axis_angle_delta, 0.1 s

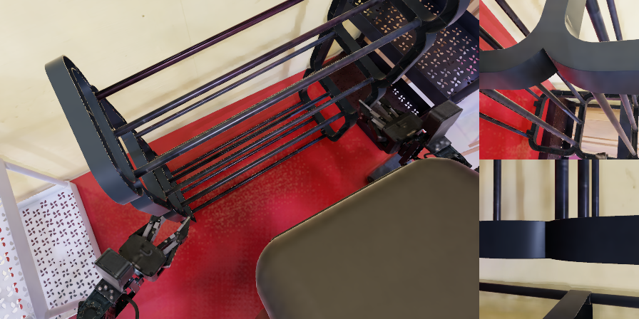R 294 -333 256, 96 6 -26, 6 -100 0, 23. L 258 160 253, 47 -81 -34, -87 -50 0, 37. Camera 156 67 848, 25 -13 -96, -46 -89 0

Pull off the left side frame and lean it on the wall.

right position: -1.4 -1.9 -0.1; rotation: -0.73 0.00 0.68 0.6; gripper: 0.0
left position: -1.9 -1.7 0.0; rotation: 0.00 0.00 -1.00 9.1; gripper: 3.0
